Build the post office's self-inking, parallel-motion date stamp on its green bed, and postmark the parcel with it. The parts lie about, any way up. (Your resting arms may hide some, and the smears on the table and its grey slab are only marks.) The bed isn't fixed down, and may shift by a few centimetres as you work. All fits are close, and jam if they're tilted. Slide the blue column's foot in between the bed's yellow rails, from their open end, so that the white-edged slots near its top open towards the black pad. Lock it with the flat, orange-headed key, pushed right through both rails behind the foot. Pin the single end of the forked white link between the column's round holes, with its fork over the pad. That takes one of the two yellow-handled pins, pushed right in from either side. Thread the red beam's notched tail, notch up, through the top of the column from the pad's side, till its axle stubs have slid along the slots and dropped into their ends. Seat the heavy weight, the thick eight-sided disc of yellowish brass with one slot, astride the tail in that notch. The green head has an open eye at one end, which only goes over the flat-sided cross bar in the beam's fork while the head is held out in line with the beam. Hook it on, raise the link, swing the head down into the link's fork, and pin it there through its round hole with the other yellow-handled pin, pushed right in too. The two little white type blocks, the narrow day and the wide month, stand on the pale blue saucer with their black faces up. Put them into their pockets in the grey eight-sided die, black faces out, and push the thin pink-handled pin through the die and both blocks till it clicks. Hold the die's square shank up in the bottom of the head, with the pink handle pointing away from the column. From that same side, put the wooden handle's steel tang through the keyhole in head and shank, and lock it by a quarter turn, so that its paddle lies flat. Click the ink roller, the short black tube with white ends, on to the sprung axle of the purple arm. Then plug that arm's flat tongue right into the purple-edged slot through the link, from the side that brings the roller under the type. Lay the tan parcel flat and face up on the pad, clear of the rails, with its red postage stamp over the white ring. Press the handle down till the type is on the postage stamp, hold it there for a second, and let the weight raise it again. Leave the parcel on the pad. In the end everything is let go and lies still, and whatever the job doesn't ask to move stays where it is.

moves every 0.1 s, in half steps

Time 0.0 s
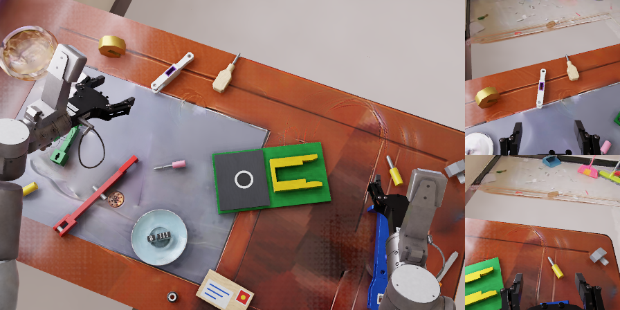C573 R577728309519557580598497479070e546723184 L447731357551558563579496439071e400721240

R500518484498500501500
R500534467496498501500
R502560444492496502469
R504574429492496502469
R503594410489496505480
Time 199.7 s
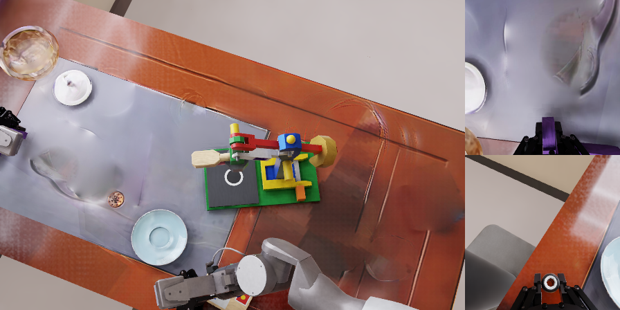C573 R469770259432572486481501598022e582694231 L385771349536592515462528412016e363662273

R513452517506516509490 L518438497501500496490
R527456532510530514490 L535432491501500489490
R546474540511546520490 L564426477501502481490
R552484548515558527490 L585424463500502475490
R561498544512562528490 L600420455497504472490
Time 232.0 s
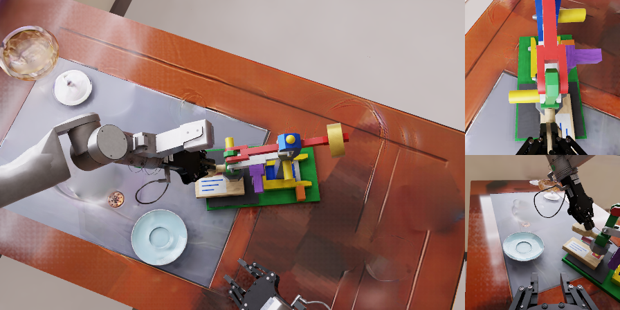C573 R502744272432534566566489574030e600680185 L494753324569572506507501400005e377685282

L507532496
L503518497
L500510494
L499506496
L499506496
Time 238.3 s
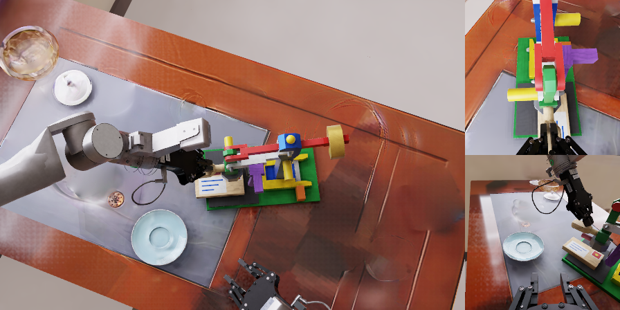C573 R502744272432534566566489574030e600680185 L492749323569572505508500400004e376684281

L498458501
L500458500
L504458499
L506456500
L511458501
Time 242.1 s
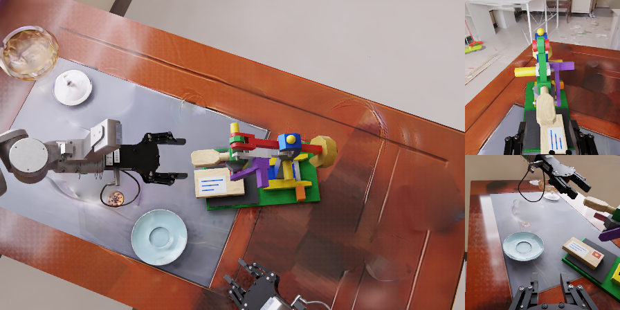C573 R502744272432534566566489574030e600680185 L480734321596528507507503400061e364674269

L513622488497498457508
L553580496498498476500
L573554503e557582495
L569516509e543556499
L553510507
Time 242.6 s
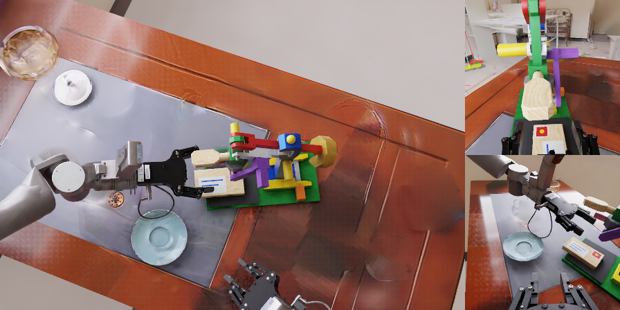C573 R502744272432534566566489574030e600680185 L494749320599514508507501400066e376697268

L526508505
L509502502
L498504501
L498504501
L498504501
L498504501
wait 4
L506502500501500498500
L511504501
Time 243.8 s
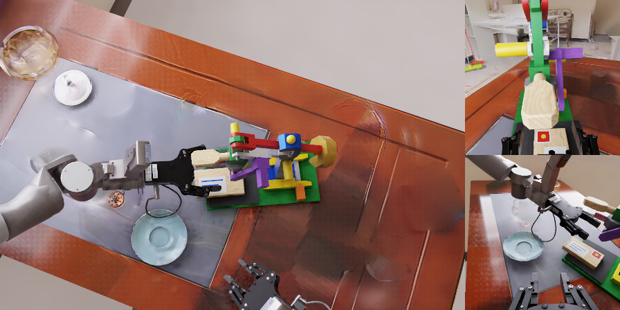C573 R502744272432534566566489574030e600680185 L496750321599513508508501400066e379699269

L512502499
L513500501
L515502500
L511500501
L511500501
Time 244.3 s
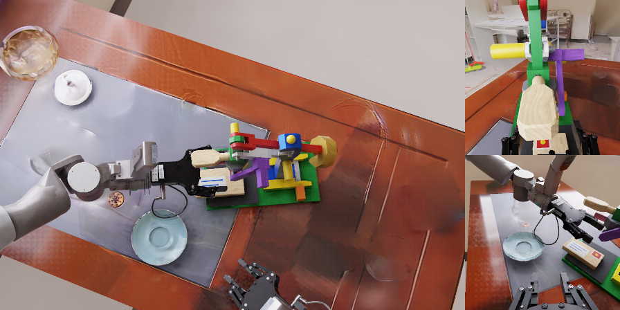C573 R502744272432534566566489574030e600680185 L499751321599513508508502400066e381701269

L513502503
L513502501
L513500501
L515500500
L513500501
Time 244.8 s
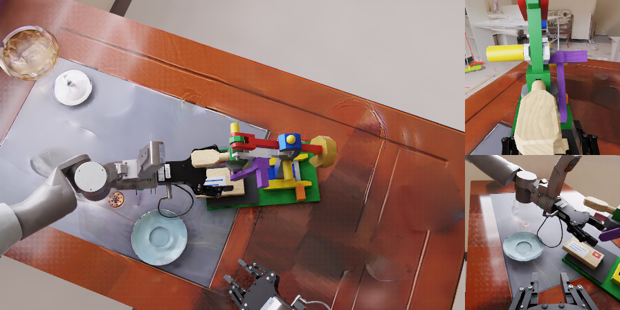C573 R502744272432534566566489574030e600680185 L502751321599513508508502400066e383702270

L511502501
L513502501
L513502501
L506500500
hold
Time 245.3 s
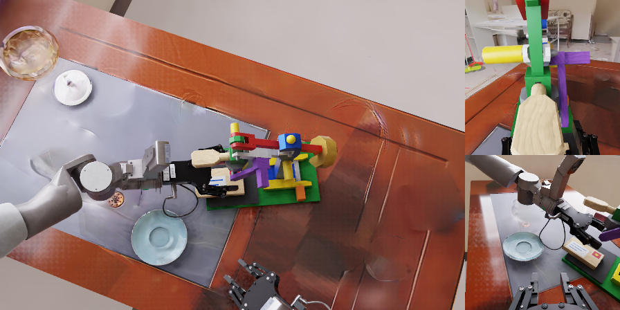C573 R502744272432534566566489574030e600680185 L504751321599513508508502400066e384703270

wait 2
L500498500
L501498502
L501498502500500500478
L501498502500500500478
L500498500500500500487
L500498500500500500495
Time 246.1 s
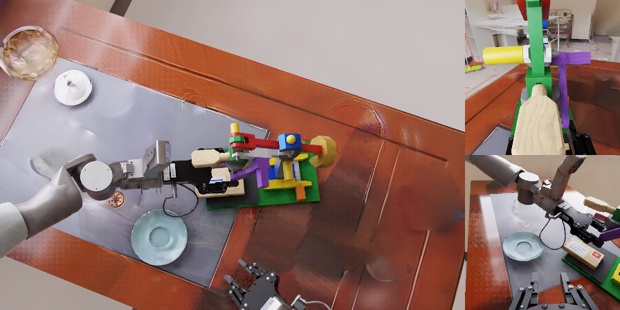C573 R502744272432534566566489574030e600680185 L505751322599513508508502400050e384703270

L500498500500500500495
L500498500500500500495
L500498500500500500505
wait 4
L500500500500500500514
L500500500500500500514
L500500500500500500510
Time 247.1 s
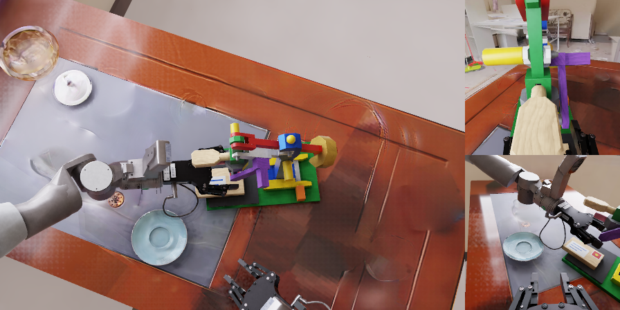C573 R502744272432534566566489574030e600680185 L505751321599513508508501400062e384703270

hold
hold
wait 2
L479498499
L460496498
L445494496
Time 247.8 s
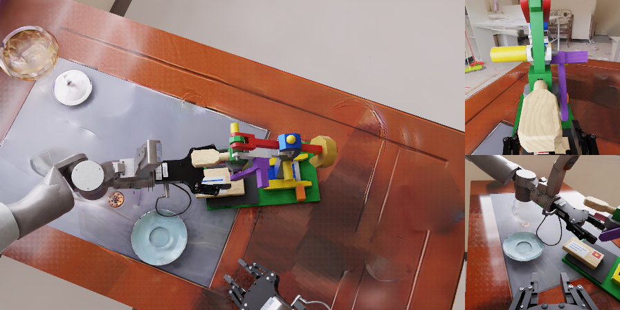C573 R502744272432534566566489574030e600680185 L499750321599513508508502400063e380700269

L438488492
L428470492499500502460
L421456492499500504460
L421444492500502506460
L423442489500502508477
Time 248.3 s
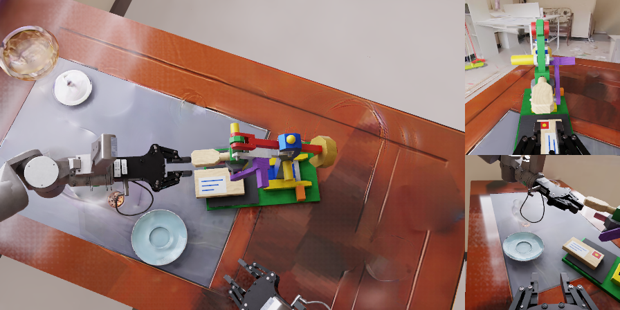C573 R502744272432534566566489574030e600680185 L481740320598516508508501400015e368686267

L466434497498500523489
L509430502495500536500
L557436505499504535500
L584460511500504533500
L581470510500502523500e536558528
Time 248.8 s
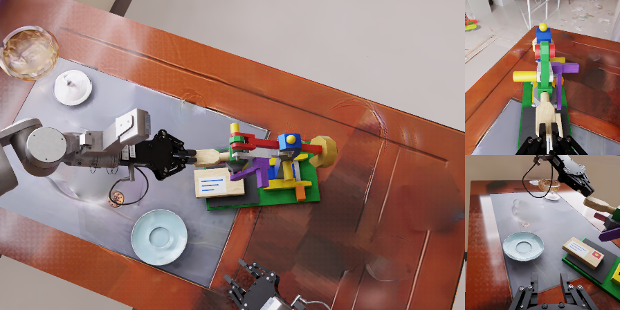C573 R502744272432534566566489574030e600680185 L488730322588546507508499400007e364675270

L567472509502502514500e538552527
L535484505500500506500
L515488502
hold
hold
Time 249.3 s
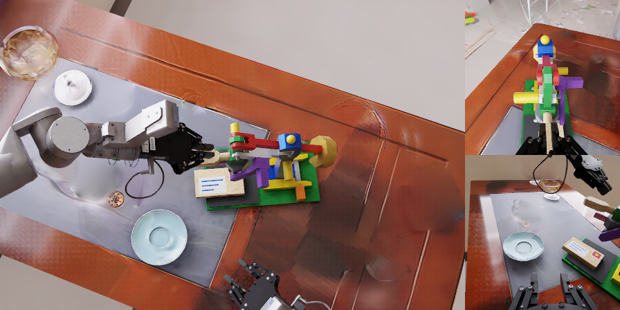C573 R502744272432534566566489574030e600680185 L494727323586550507508500400007e369681273

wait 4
L502516499
L504532499
L497544497
L489548497
L485550498
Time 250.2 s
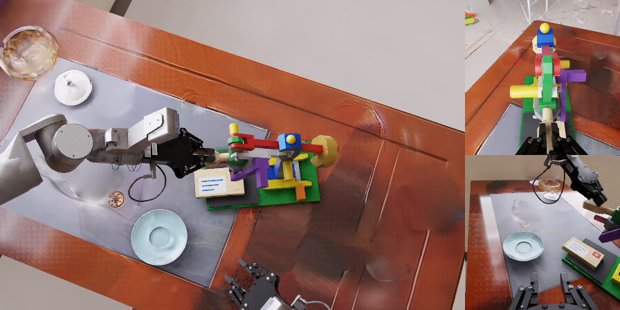C573 R502744272432534566566489574030e600680185 L494734323587549507508500400007e370684273

L482554496
L488556495
L493556496
L497556495
L501554496
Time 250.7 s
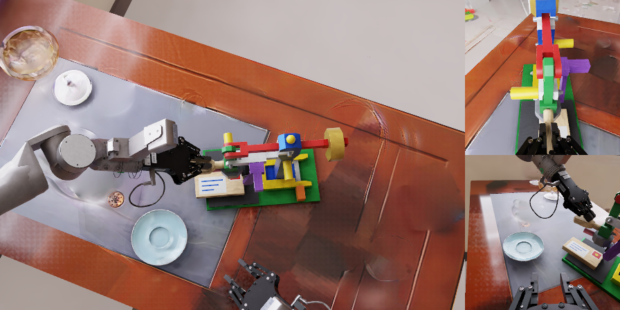C573 R502744272432534566566489574030e600680185 L492746323587550507508500400006e372688272

L505552497
L507548496
L507538496
L507532496e514524492
L503520497e508518492
